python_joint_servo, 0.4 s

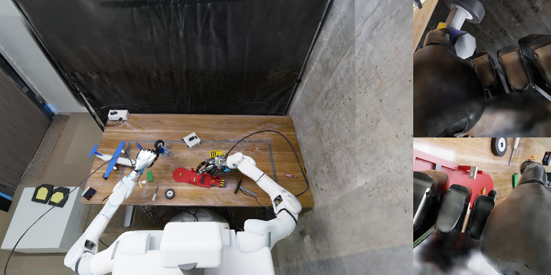R joints -21 -54 -45 -112 40 -43 28, 445 -9 151, -53 78 -35, -63 -8 77, 52, tips -32 -131 241, -30 -193 242, -7 -144 142, 13 -146 138, 32 -150 128. L joints 78 58 0 -115 61 -3 28, 540 225 251, 77 -27 -58, 54 -22 81, 30, tips -33 149 232, -35 190 233, -12 152 144, 5 158 133, 24 162 123. Camera -106 -29 1373, 55 -2 -83, -2 -100 2
right.servo_j([-0.363, -0.938, -0.777, -1.948, 0.697, -0.755, 0.492])
right.gripper.move(0.052)
right.move_thumb(-0.032, -0.131, 0.241)
right.move_index(-0.030, -0.193, 0.242)
right.move_middle(-0.007, -0.144, 0.142)
right.move_ring(0.013, -0.146, 0.138)
right.move_little(0.032, -0.150, 0.128)
left.servo_j([1.366, 1.010, 0.006, -2.014, 1.067, -0.049, 0.491])
left.gripper.move(0.030)
left.move_thumb(-0.033, 0.149, 0.232)
left.move_index(-0.035, 0.190, 0.233)
left.move_middle(-0.012, 0.152, 0.144)
left.move_ring(0.005, 0.158, 0.133)
left.move_little(0.024, 0.162, 0.123)

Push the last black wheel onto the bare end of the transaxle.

right.servo_j([-0.347, -0.873, -0.882, -2.114, 0.433, -0.774, 0.419])
right.gripper.move(0.055)
left.gripper.move(0.000)
